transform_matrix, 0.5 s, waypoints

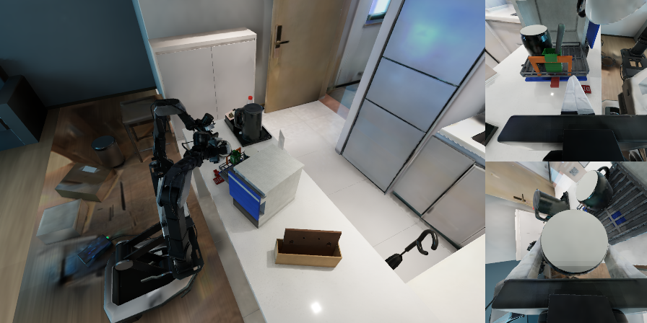R 309 11 298, 72 51 -48, -8 -62 -78, 93. L 329 165 182, 30 -92 -26, -95 -31 -1, 0. Camera 87 -825 1055, 27 66 -70, 93 -38 0
right matrix: 0.693 -0.085 0.716 0.309 -0.601 -0.617 0.508 0.011 0.399 -0.783 -0.478 0.298; gripper: 0.093
left matrix: 0.075 -0.951 0.301 0.329 -0.251 -0.310 -0.917 0.165 0.965 -0.007 -0.262 0.182; gripper: 0.000

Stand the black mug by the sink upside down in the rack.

right matrix: 0.611 -0.024 0.792 0.329 -0.424 -0.855 0.301 0.000 0.669 -0.519 -0.532 0.285; gripper: 0.052
left matrix: 0.074 -0.951 0.301 0.329 -0.251 -0.310 -0.917 0.165 0.965 -0.008 -0.261 0.182
